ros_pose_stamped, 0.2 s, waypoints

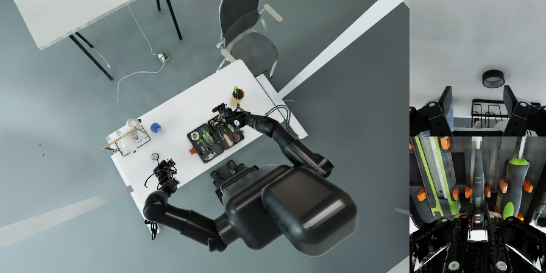R 453 -117 34, 24 5 -97, -1 100 5, 16. L 386 367 94, 51 8 -86, -15 99 0, 69. Camera 259 119 1180, 13 -7 -99, -53 -85 -1
right_pose: {position: {x: 0.4533, y: -0.1170, z: 0.0337}, orientation: {x: -0.002, y: 0.993, z: 0.027, w: 0.119}}
right_gripper: {position: 0.0156}
left_pose: {position: {x: 0.3860, y: 0.3667, z: 0.0944}, orientation: {x: -0.073, y: 0.961, z: 0.019, w: 0.267}}
left_gripper: {position: 0.0691}

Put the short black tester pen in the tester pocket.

right_pose: {position: {x: 0.4548, y: -0.1177, z: 0.0317}, orientation: {x: -0.002, y: 0.993, z: 0.026, w: 0.119}}
right_gripper: {position: 0.0000}
left_gripper: {position: 0.0700}
